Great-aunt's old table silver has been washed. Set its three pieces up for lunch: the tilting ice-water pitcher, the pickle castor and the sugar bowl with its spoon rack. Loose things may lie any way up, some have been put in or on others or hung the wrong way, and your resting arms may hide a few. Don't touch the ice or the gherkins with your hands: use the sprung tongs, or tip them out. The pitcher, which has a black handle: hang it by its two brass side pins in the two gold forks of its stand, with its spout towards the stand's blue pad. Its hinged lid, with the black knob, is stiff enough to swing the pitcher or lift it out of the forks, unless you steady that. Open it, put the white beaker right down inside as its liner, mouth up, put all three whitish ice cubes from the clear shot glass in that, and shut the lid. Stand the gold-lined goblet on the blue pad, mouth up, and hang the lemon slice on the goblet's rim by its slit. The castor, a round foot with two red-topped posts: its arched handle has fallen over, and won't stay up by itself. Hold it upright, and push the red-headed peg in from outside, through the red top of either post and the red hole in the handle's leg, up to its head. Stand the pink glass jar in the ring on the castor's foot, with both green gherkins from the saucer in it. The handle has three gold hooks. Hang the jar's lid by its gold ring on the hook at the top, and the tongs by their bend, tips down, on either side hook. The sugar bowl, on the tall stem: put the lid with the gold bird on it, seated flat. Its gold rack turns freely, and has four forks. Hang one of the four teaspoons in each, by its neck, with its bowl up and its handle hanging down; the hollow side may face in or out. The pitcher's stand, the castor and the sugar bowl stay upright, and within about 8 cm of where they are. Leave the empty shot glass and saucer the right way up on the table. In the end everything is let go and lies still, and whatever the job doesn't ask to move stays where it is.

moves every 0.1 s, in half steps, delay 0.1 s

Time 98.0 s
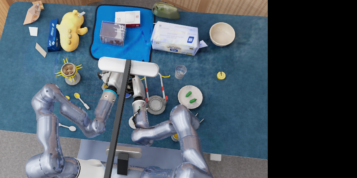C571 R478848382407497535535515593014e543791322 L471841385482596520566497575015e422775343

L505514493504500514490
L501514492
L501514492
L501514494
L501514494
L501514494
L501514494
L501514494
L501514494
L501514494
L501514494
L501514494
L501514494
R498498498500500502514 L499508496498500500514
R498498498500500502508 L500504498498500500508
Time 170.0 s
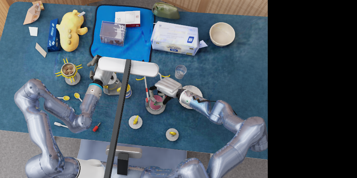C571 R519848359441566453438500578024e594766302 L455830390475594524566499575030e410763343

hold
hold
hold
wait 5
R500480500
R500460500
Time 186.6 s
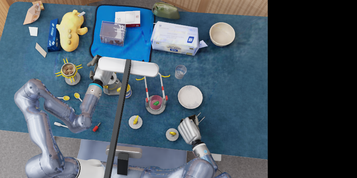C571 R562867336530590532432497573025e578794233 L455830390475594524566499575030e410763343

hold
R498510498504500498500
R498520496505500495500
R499518496
R499514496504500498500
R498514498
R498514498502500498500
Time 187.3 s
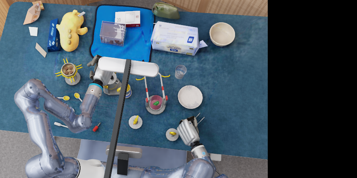C571 R562870335533587536431496573025e575797233 L455830390475594524566499575030e410763343

R498512498504500498500
R498512498506500497500
R500512498
R500504500
R502504498
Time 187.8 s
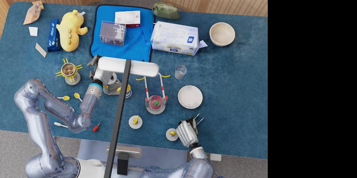C571 R562872335534586539431495573025e573800234 L455830390475594524566499575030e410763343

R502504498
R502504498
R502504498
R500504498498500498513
R499502496498500498513
R499500496500500500518
R499498496500500500514
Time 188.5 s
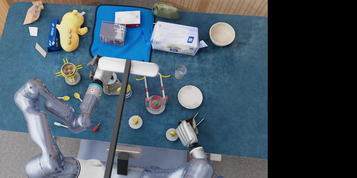C571 R562873335535586538431496572035e573800234 L455830390475594524566499575030e410763343

R498498496500500500508
R500500498
hold
hold
R498486498 L499502492492506501500
R498474498 L498502482482512502500
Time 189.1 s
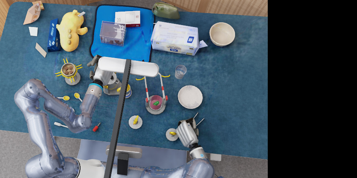C571 R562872335535586538431496573042e573799234 L455830390475594523567500575030e410761342

R498462500 L497502474474516505500
R500460500 L498502470470520506500
R500454500 L502504466468522504500
R500448500 L502504466468522504500
R500466502 L501512460472526504500
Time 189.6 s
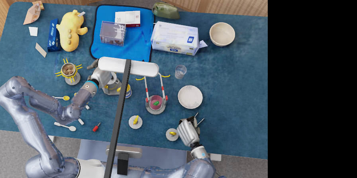C571 R561863334535586538431496572042e575794230 L455831383473596504577519561030e401744338

R500486502 L499518458474528503500
L492532451480532501500
L491538447484534498500
L491548443490534497500
L493548448495534495500
